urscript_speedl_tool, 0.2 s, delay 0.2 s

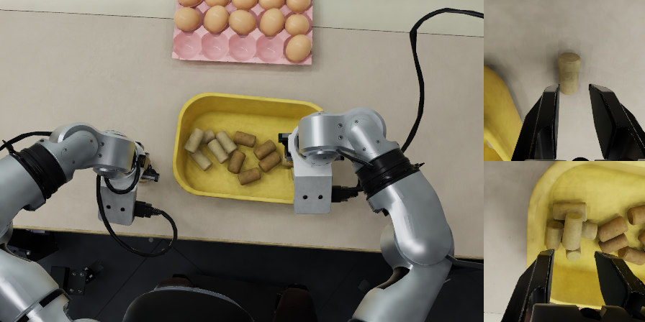R 96 817 219, 2 99 11, -100 2 -1, 33. L -166 860 209, 0 99 13, -99 -2 17, 23. Camera 904, 0 97 25, 100 0 0

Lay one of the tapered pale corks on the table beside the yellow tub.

speedl(in_tool([0.000, 0.003, 0.000, 0.00, 0.00, 0.00]), a=5) # right
rq_move(157) # right
speedl(in_tool([-0.004, -0.002, -0.031, -0.03, 0.01, 0.00]), a=5) # left
rq_move(165) # left
